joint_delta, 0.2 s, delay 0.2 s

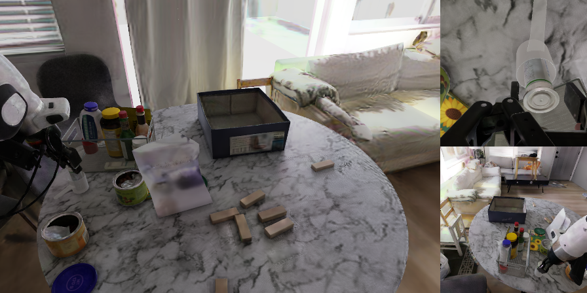R joints 10 11 5 -147 -27 174 31, 483 168 86, 27 5 -96, -18 98 0, 49. Camera 242 -517 571, 67 48 -57, 59 -81 1

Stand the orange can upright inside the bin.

R495493506496508497493504
